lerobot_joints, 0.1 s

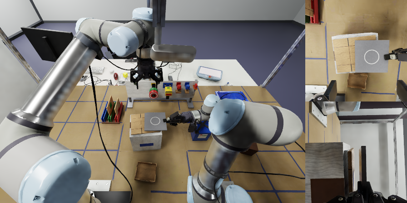R joints 76 -73 112 -40 -26 91, 400 -85 243, -20 98 0, 1 0 100, 8. L joints -116 -100 -57 -114 90 -28, 423 19 496, 0 0 -100, 4 -100 0, 87. Camera -70 -12 926, 68 1 -73, 0 -100 0
{"right_j1.pos": 75.8, "right_j2.pos": -72.6, "right_j3.pos": 112.2, "right_j4.pos": -40.2, "right_j5.pos": -25.6, "right_j6.pos": 91.0, "right_grip.pos": 9, "left_j1.pos": -115.8, "left_j2.pos": -99.9, "left_j3.pos": -56.8, "left_j4.pos": -113.7, "left_j5.pos": 89.7, "left_j6.pos": -27.9, "left_grip.pos": 100}

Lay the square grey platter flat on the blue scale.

{"right_j1.pos": 68.9, "right_j2.pos": -73.2, "right_j3.pos": 109.7, "right_j4.pos": -37.2, "right_j5.pos": -32.5, "right_j6.pos": 90.8, "right_grip.pos": 0, "left_j1.pos": -115.8, "left_j2.pos": -99.9, "left_j3.pos": -56.9, "left_j4.pos": -113.7, "left_j5.pos": 89.7, "left_j6.pos": -27.9, "left_grip.pos": 100}
